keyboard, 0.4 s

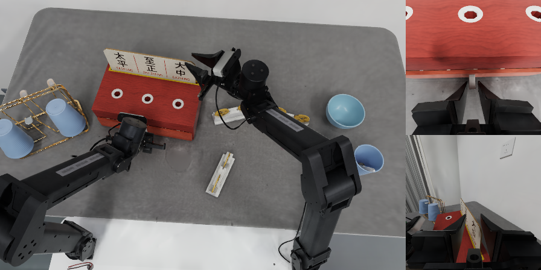R -13 638 479, -85 2 53, 53 -1 85, 33. L -166 840 341, 11 80 60, 99 -1 -17, 21. Camera 876, 2 92 38, 100 -2 0

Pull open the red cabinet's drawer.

R> z2 L> a2 s6 x21
